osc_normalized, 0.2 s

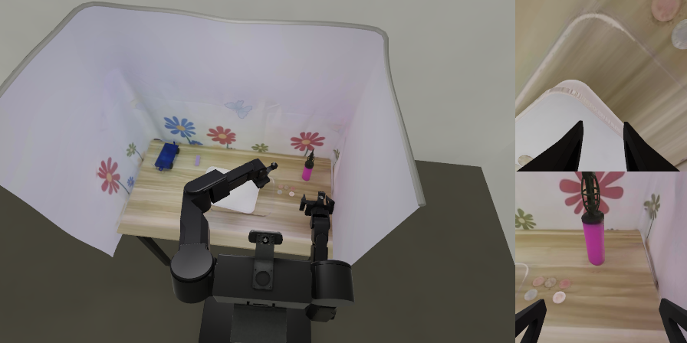R 443 -224 142, 93 2 -37, 1 -100 -2, 99. L 539 36 53, 6 -6 -100, -77 -63 -1, 35. Camera -174 17 1329, 52 2 -85, 8 -100 2

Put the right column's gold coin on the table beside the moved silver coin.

[0.000, 0.000, 0.000, 0.000, 0.000, 0.000, -0.98, 0.036, 0.291, -0.004, 0.038, 0.036, -0.275, 0.27]
